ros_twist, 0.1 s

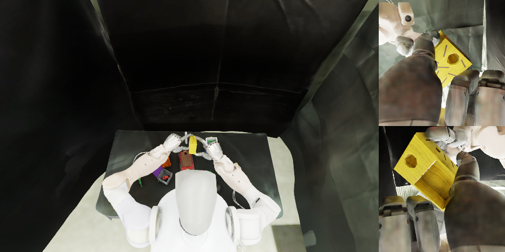R 466 -27 271, 47 86 -18, -56 14 -82, 91, tips -62 -45 199, -60 -155 198, -22 -78 97, -3 -80 91, 16 -85 80. L 507 13 250, 34 -87 -36, 56 -12 82, 64, tips -52 62 198, -52 141 199, -25 78 97, -3 80 93, 15 86 83. Camera -113 10 1352, 56 0 -83, 0 -100 -1

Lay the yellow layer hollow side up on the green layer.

right_twist: {linear: {x: 0.006, y: 0.019, z: -0.001}, angular: {x: 0.00, y: 0.00, z: 0.00}}
right_gripper: {position: 0.093}
right_thumb: {thumb_x: 0.000, thumb_y: 0.000, thumb_z: 0.000}
right_index: {index_x: 0.000, index_y: 0.000, index_z: 0.000}
right_middle: {middle_x: 0.000, middle_y: 0.000, middle_z: 0.000}
right_ring: {ring_x: 0.000, ring_y: 0.000, ring_z: 0.000}
right_little: {little_x: 0.000, little_y: 0.000, little_z: 0.000}
left_twist: {linear: {x: 0.000, y: 0.000, z: 0.000}, angular: {x: 0.00, y: 0.00, z: 0.00}}
left_gripper: {position: 0.021}
left_thumb: {thumb_x: 0.000, thumb_y: 0.000, thumb_z: 0.000}
left_index: {index_x: 0.000, index_y: 0.000, index_z: 0.000}
left_middle: {middle_x: 0.000, middle_y: 0.000, middle_z: 0.000}
left_ring: {ring_x: 0.000, ring_y: 0.000, ring_z: 0.000}
left_little: {little_x: 0.000, little_y: 0.000, little_z: 0.000}
